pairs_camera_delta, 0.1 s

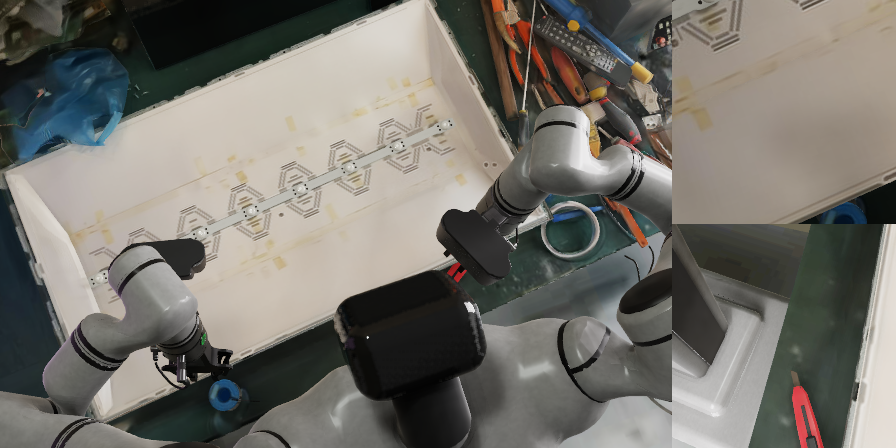R 173 46 1177, -20 40 89, -65 -74 19, 23. L -176 199 1120, 2 43 90, 100 -2 -1, 23. Camera 1260, 0 -24 -97

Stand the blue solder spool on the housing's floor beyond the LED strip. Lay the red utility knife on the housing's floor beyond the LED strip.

R: position x=+6 y=+8 z=-2 rotation rx=-0.1 ry=-0.6 rz=-0.3 grip=+1 | L: position x=+4 y=+7 z=-3 rotation rx=-0.6 ry=-0.9 rz=-2.3 grip=+1
